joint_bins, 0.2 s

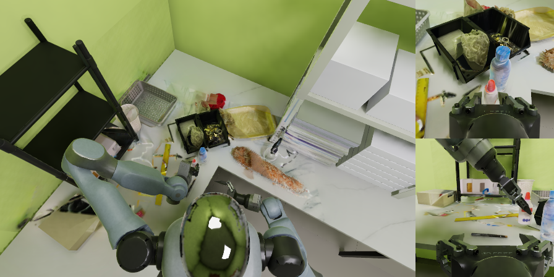R joints -89 59 23 113 13 7 -53, 266 -13 70, 29 93 -20, 95 -30 0, 103. L joints 141 50 -73 -133 -113 -16 -59, 410 76 82, 64 -20 -74, -31 -95 -1, 32. Camera -4 18 1211, 44 -1 -90, 1 -100 1

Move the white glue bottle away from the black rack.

128 128 128 128 128 128 128 255 143 153 118 135 129 116 112 29
